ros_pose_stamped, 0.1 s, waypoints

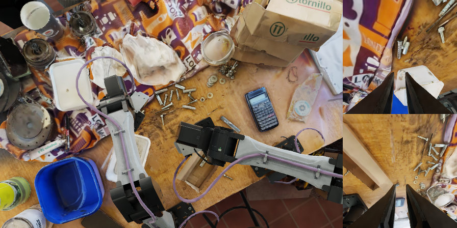R 222 -29 146, 11 0 -99, 99 -5 11, 19. L 384 166 70, -12 11 -99, -85 -52 4, 21. Camera 302 45 948, 3 -2 -100, -51 -86 0
right_pose: {position: {x: 0.2217, y: -0.0292, z: 0.1455}, orientation: {x: 0.725, y: 0.687, z: 0.038, w: 0.038}}
right_gripper: {position: 0.0195}
left_pose: {position: {x: 0.3836, y: 0.1657, z: 0.0701}, orientation: {x: -0.868, y: 0.490, z: 0.079, w: 0.020}}
left_gripper: {position: 0.0210}

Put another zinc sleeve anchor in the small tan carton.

right_pose: {position: {x: 0.3049, y: -0.0399, z: 0.1187}, orientation: {x: 0.836, y: 0.545, z: 0.049, w: 0.027}}
right_gripper: {position: 0.0248}
left_pose: {position: {x: 0.3845, y: 0.1669, z: 0.0408}, orientation: {x: -0.862, y: 0.497, z: 0.098, w: 0.031}}
left_gripper: {position: 0.0223}
